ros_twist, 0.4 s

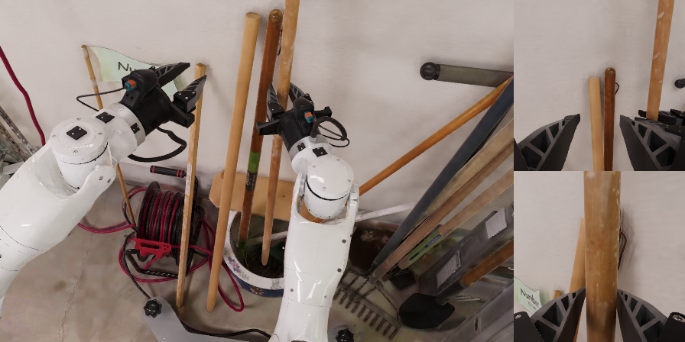R 678 -23 989, 89 44 -11, 44 -90 -8, 28. L 612 130 1087, 85 -47 -23, -47 -88 3, 46. Camera 100 -62 1784, 44 7 -90, 15 -99 0

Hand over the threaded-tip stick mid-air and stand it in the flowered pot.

right_twist: {linear: {x: 0.062, y: -0.021, z: -0.220}, angular: {x: -0.02, y: 0.09, z: -0.24}}
right_gripper: {position: 0.000}
left_twist: {linear: {x: 0.088, y: 0.106, z: -0.247}, angular: {x: 0.16, y: 0.17, z: 0.45}}
left_gripper: {position: 0.046}
